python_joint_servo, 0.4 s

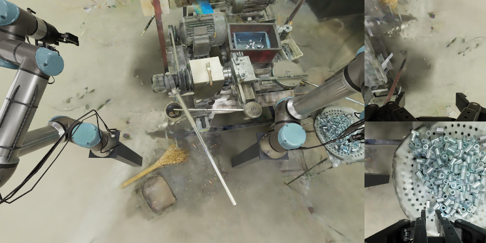R joints -12 -80 129 -140 -93 -291, 31 -945 821, -5 -1 -100, 17 -99 0, 20. L joints 72 -126 113 -103 -82 -15, 376 550 1204, 46 0 -89, 2 100 1, 88. Camera -237 12 1846, 34 2 -94, 1 -100 -2
right.servo_j([-0.202, -1.402, 2.255, -2.442, -1.617, -5.086])
right.gripper.move(0.020)
left.servo_j([1.248, -2.192, 1.964, -1.798, -1.427, -0.264])
left.gripper.move(0.088)

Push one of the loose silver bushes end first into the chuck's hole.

right.servo_j([-0.202, -1.334, 2.281, -2.536, -1.617, -5.086])
right.gripper.move(0.019)
